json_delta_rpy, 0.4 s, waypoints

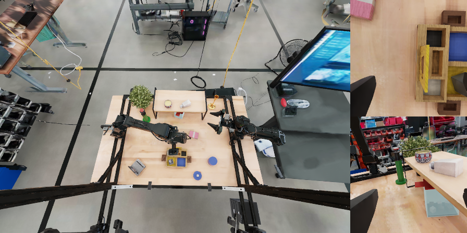R 68 -224 207, 30 95 -2, 95 -30 -11, 80. L -96 8 160, -1 -29 -96, -100 -1 2, 80. Camera -302 11 1037, 42 1 -91, 1 -100 0

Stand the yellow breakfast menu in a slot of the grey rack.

{"right": {"position": {"x": -0.1, "y": 0.1, "z": -0.1}}, "left": {"position": {"x": -16.3, "y": -6.4, "z": -31.7}, "rotation": {"roll": 6.6, "pitch": -0.9, "yaw": -2.5}}}
